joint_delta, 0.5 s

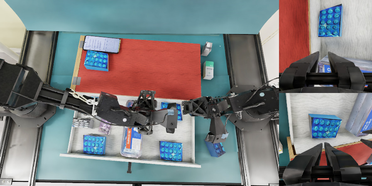R joints 12 -22 53 -17 35 -72, -27 -182 117, 8 45 -89, -12 89 44, 0. L joints -12 22 -1 27 52 -19, -31 -51 121, 29 -39 -88, -94 5 -33, 18. Camera -163 5 806, 28 0 -96, 2 -100 1

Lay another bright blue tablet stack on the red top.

R550494538448485586501 L484548456511516485499
